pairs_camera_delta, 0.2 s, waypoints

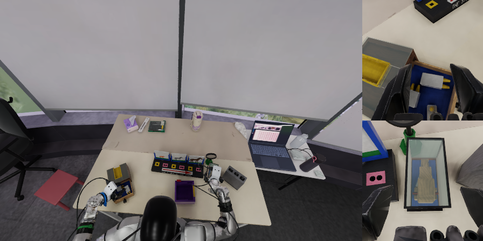R 208 355 930, 17 -3 98, 96 23 -16, 80. L -351 393 848, 49 -12 86, 72 61 -33, 45. Camera 1019, 3 -67 -74

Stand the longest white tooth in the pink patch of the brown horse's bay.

R: position x=+0 y=+0 z=+0 grip=+1 | L: position x=+7 y=-2 z=+7 rotation rx=+6.1 ry=+8.7 rz=+19.7 grip=+1
